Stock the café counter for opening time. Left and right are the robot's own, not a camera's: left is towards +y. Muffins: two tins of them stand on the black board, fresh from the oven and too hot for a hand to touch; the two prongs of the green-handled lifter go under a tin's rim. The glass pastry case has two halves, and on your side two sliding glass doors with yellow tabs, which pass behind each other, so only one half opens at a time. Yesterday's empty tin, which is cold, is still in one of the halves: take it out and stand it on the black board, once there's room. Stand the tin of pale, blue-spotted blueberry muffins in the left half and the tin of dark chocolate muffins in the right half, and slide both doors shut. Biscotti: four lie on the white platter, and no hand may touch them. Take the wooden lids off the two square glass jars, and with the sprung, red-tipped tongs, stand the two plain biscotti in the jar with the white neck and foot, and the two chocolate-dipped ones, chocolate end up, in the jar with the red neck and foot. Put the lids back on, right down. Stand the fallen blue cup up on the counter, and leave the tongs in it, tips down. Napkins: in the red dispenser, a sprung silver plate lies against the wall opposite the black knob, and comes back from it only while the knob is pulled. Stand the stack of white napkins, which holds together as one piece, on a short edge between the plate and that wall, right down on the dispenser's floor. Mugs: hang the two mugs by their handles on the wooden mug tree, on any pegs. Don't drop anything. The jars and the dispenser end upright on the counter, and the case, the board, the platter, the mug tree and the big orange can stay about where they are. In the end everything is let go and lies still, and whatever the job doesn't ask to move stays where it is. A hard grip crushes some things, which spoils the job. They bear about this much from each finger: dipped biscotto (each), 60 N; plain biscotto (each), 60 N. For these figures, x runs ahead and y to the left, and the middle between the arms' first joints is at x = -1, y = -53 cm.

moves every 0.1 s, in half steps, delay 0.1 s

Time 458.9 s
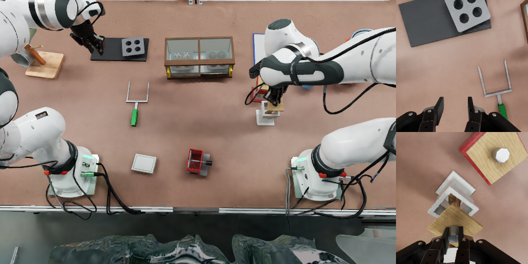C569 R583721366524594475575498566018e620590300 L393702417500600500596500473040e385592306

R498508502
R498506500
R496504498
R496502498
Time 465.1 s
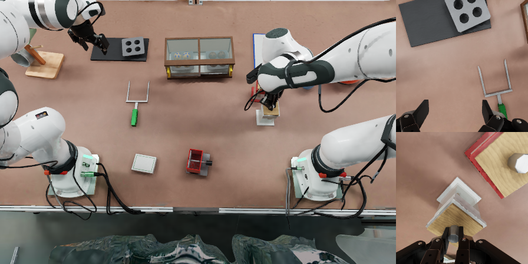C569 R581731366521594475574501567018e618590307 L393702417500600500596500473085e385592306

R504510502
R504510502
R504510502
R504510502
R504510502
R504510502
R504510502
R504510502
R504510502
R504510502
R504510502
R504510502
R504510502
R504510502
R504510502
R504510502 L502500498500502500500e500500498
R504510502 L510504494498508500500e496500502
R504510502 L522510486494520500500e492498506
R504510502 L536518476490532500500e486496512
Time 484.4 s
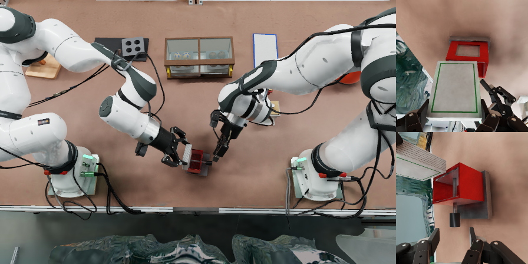C569 R517742312458567438511571569050e599597328 L492719310566572478519512597075e356650390

L522480516496492494490
L512486510498494496490
L502494504
hold
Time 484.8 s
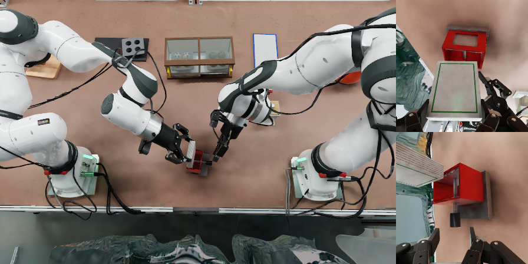C569 R517742312458567438511571570050e599597328 L495716311569569478516515598075e356653390

L494504502
R504500498 L492504500
R504500498 L492504500
R504500498 L492504498
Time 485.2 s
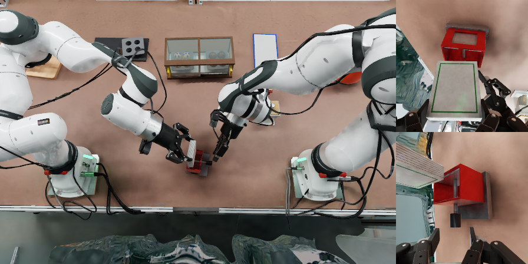C569 R517742312458567438511571570050e599597328 L496715312569569479515514598075e356654391

R504500498 L492504498
L492504498
L494502500
L496502502
hold
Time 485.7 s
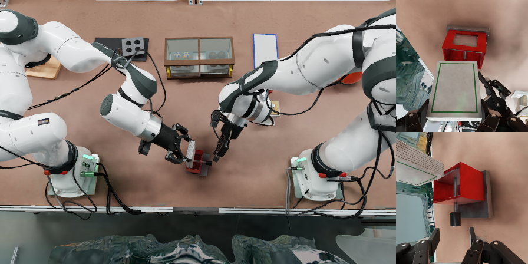C569 R517742312459567438511571570050e600596328 L495716311569570479515514598075e356653391

hold
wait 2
R490510492
R480518484
R472528476
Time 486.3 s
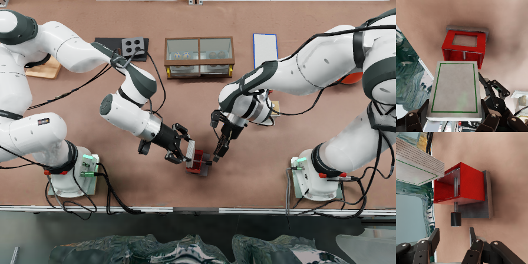C569 R517741311458567438511571569050e599596327 L495716312569570479515514598075e355653391

R466538474
R468538482
R472534488
R476530496
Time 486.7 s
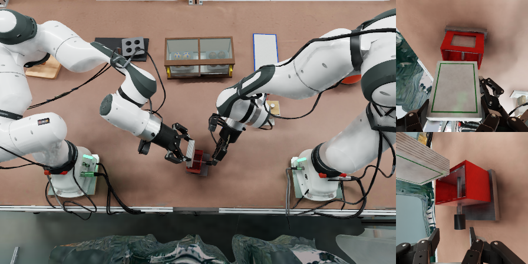C569 R515743308459568439512570570050e598597327 L495716312569570480515513598075e355653390

R478528500
R480526502 L502500496
R480524502 L502500496
R484524498 L502500496
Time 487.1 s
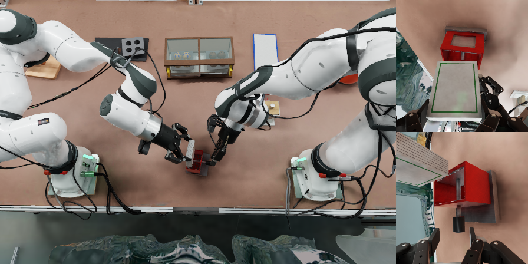C569 R514743309459568440512570571050e597598328 L495716312569570480515513598075e355652390

R492522494
R496524488
R496526484
R492524482
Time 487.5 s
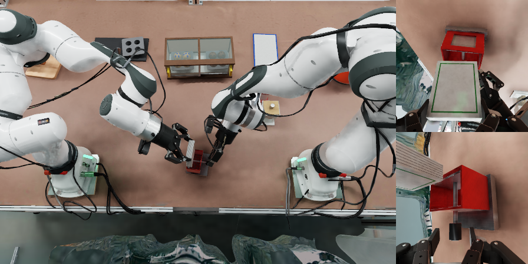C569 R512747308458567439511571570050e594600332 L495716312569570480515514598075e355652390

R490522478
R494514484
R498506488
R502500494502498498460
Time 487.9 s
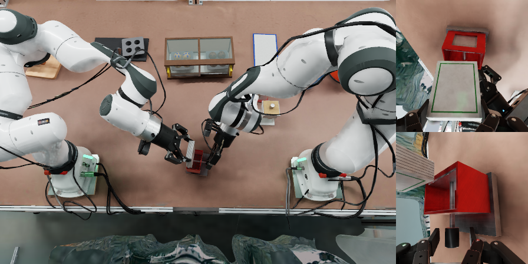C569 R510750306458567438511571569050e591603336 L495716311569570479515514598075e356652390

R504498496502498498460
R506498496502498498460
R508498496502498498467
R510500500504498498479
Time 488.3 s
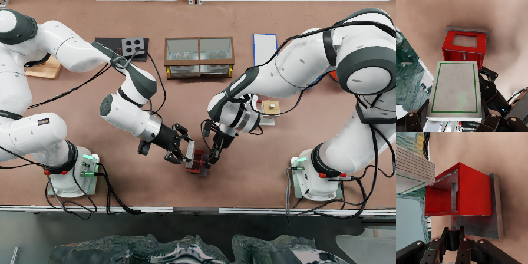C569 R509750305458566438511572569021e591603336 L495716311569570479515514598075e356652390

R510500500504498498479
R510500500504498498479
R510500500
R510500500
R510500500
R510500500
R522502498
R534502496
R546504493
R558504491
